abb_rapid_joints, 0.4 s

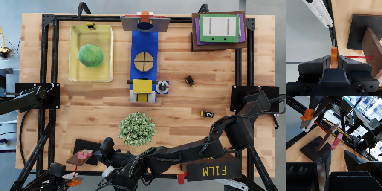R joints 26 140 112 3 24 -25, -229 175 138, 0 92 -40, 81 23 53, 24. L joints -71 103 81 -55 -15 -61, -344 294 121, -13 -31 -94, 99 -15 -8, 12. Camera -14 -5 737, 3 2 -100, 2 -100 -2
T_ROB_R: MoveAbsJ [26.0,140.1,112.2,2.6,24.1,-25.1], vmax, fine, tool0;
T_ROB_R: g_MoveTo 24.0;
T_ROB_L: MoveAbsJ [-70.9,102.6,80.5,-55.1,-15.4,-61.1], vmax, fine, tool0;
T_ROB_L: g_MoveTo 12.0;

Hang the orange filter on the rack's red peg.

T_ROB_R: g_MoveTo 24.5;
T_ROB_L: MoveAbsJ [-70.8,102.7,79.7,-54.4,-15.2,-60.9], vmax, fine, tool0;
T_ROB_L: g_MoveTo 0.0;
